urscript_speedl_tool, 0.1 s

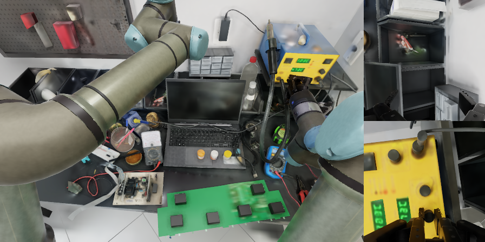R 419 481 589, 12 6 99, -18 98 -4, 17. L -51 443 706, 5 91 42, 10 -42 90, 87. Camera 760, -3 78 63, 100 3 0

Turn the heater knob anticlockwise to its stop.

speedl(in_tool([0.000, 0.000, 0.000, 0.02, 0.01, -0.74]), a=5) # right
rq_move(208) # right
speedl(in_tool([0.000, 0.000, 0.000, 0.00, 0.00, 0.00]), a=5) # left
rq_move(1) # left
